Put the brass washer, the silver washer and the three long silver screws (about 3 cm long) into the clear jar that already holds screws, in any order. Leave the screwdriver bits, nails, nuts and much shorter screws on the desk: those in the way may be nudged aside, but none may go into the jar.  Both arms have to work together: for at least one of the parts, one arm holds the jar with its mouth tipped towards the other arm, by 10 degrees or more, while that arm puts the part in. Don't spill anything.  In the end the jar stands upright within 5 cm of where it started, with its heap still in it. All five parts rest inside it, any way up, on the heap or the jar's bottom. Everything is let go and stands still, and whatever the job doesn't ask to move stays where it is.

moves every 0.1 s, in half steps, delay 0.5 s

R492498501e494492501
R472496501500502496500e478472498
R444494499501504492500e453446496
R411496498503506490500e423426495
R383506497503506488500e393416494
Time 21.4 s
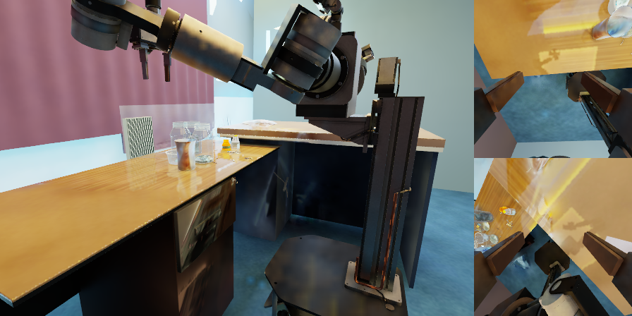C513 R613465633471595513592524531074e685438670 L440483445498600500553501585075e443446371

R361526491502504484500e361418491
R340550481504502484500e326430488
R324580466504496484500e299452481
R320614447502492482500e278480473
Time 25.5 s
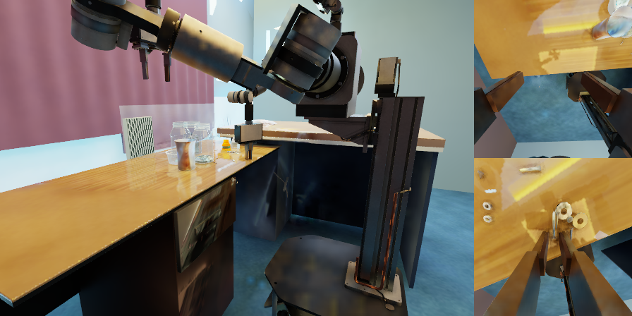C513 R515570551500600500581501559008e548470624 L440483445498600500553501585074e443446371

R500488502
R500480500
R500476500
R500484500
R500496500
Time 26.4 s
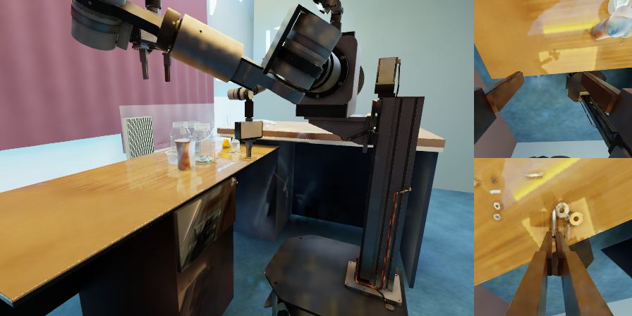C513 R515566551499600499581501559004e548468625 L440483445498600500553501585074e443446371

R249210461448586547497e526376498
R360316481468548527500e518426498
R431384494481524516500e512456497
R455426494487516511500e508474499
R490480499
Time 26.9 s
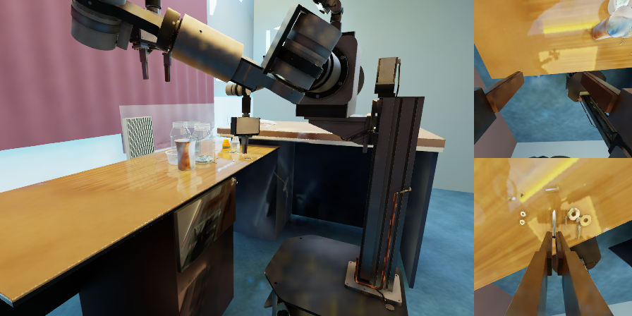C513 R503555548491599492588511546002e549463625 L440483445498600500553501585074e443446371

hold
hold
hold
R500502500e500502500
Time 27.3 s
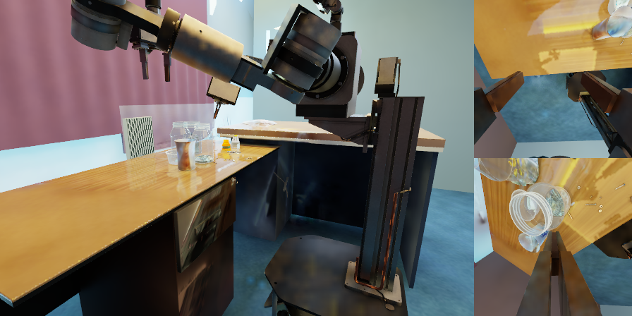C513 R473517544466591477593536508000e553448625 L440483445498600500553501585074e443446371

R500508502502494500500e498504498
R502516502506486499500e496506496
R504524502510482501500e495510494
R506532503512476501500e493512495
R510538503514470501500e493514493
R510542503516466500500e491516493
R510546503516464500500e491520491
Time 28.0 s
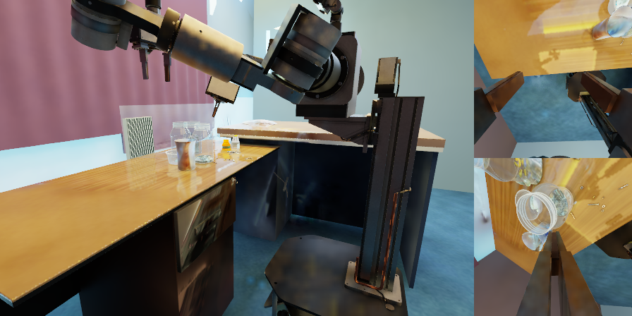C513 R473517544466591477592537510000e553447625 L440483445498600500553501585074e443446371

R512548503516460498500e491520491
R516552504518456498500e491522489
R516554504518454500500e491522489
R518554504518452498500e491524487
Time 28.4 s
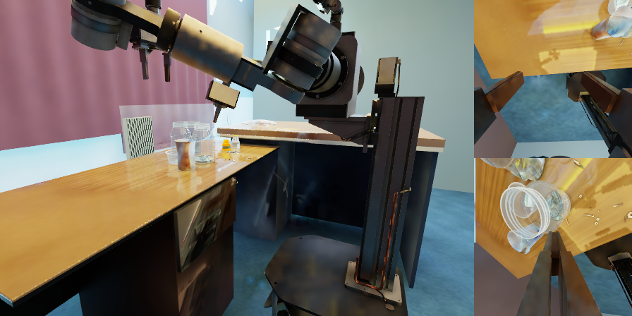C513 R474524545470593480588535532000e551450623 L440483445498600500553501585074e443446371

R518554504518452496500e491524487
R518554502516452497500e491524487
R520552504516452497500e493522489
R520548504514452497500e493522489
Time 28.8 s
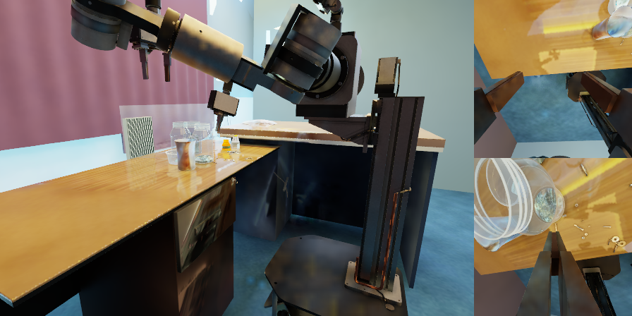C513 R478535546476596484572529563000e549454621 L440483445498600500553501585074e443446371

R518546502512454497500e493522491
R518544504512456497500e493520489
R518540504512458495500e495518488
R518536502510462495500e495518488
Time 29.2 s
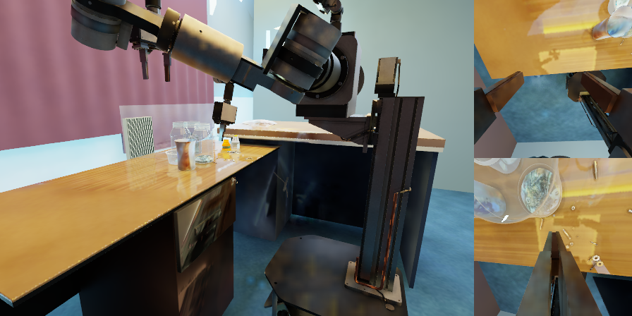C513 R482546547483598489543517588000e547460618 L440483445498600500553501585074e443446371

R516532500508466497500e495516492
R512526503506472497500e497514492
R510520501504478498500e497510494
R508516501504484498500e497508494
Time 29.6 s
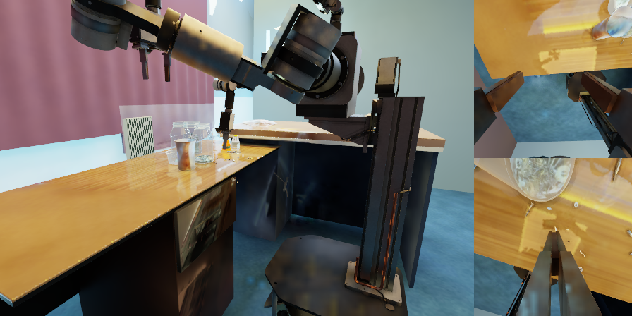C513 R486556548489599494510507599000e546464616 L440483445498600500553501585074e443446371

R504510502502490498500e497504494
Re500502498
hold
hold
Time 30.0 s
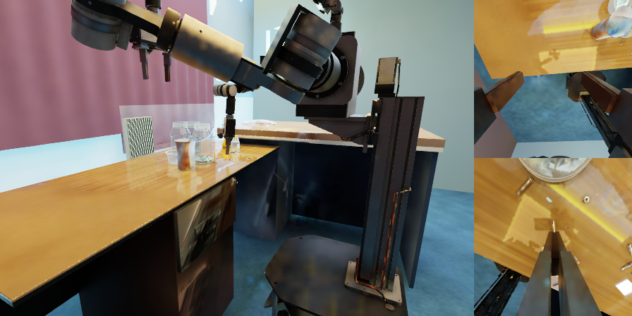C513 R489562549492600497486502599000e545467614 L440483445498600500553501585074e443446371

hold
hold
R500508500500498500514
R500514502500498500512
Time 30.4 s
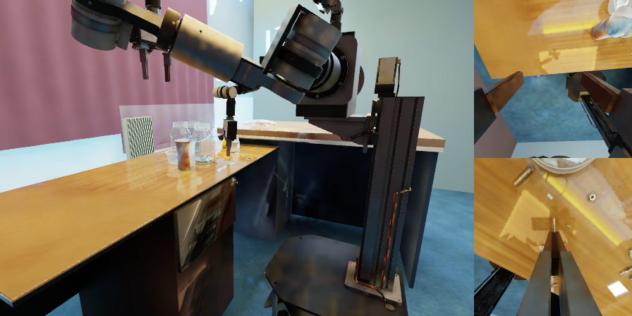C513 R490564549494600498480501598000e545468614 L440483445498600500553501585074e443446371

R500516502500498500505
R498512502
R498510502
R500512500e498524502
R502512500e500528502
R502506498
R500504500
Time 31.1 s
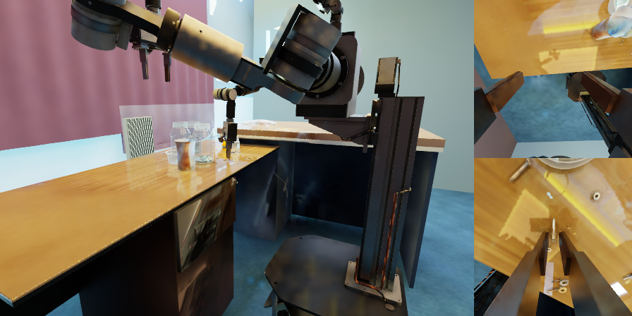C513 R489567549494600497479501598013e545470614 L440483445498600500553501585074e443446371

R500506500
R500506500502500500488
R500502500502500500488
Re500510502
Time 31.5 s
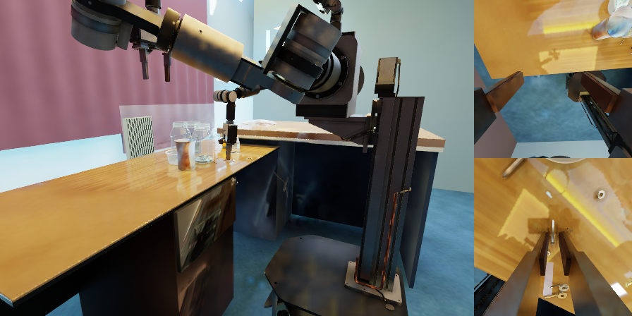C513 R489569550494600497479501598013e544473615 L440483445498600500553501585074e443446371

Re500510504
hold
R500494500
R500486500
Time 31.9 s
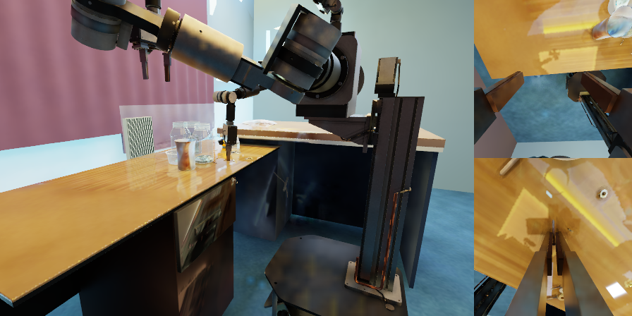C513 R489570550494600498479501598004e544474614 L440483445498600500553501585074e443446371

R500480500
R500476500
R500486500
R498496500e500508504
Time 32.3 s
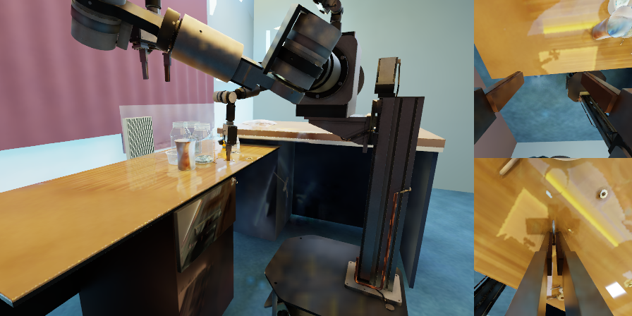C513 R489570550494600498479500598004e544475614 L440483445498600500553501585074e443446371

Re500510504
hold
hold
hold
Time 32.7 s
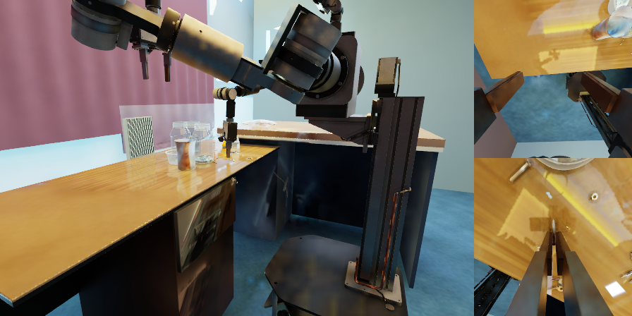C513 R489566550494600498479500598004e545473615 L440483445498600500553501585074e443446371

R480446500499502506497e503466506
R446324499494502519497e515394511
R435234492493500529497e529342509
R461282488494498525497e530372501
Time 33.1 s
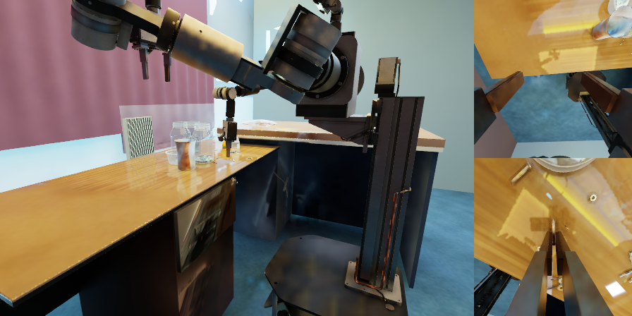C513 R489565550494600498479500598004e545471615 L440483445498600500553501585074e443446371

R487408493497498510497e516446500
R496482500
hold
hold
hold
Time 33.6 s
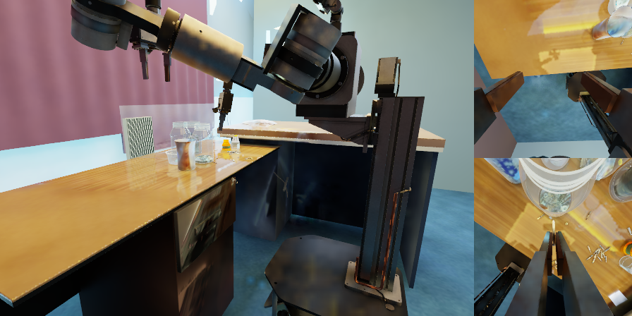C513 R480528548480598494479502598004e548453616 L440483445498600500553501585074e443446371

R490500499496516500497
R480500496494534499497
R475500494492536497497
R475500494492536499497
